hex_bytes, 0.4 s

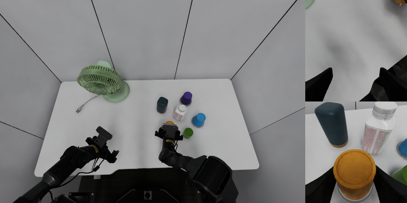R 105 822 278, 13 57 81, 99 1 -17, 60. L -195 749 154, 24 91 34, 82 -1 -57, 87. Camera 885, 1 88 47, 100 -2 0

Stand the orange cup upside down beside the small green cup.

7907FA8567FE7FB7ED6BC8008008008008008001EB
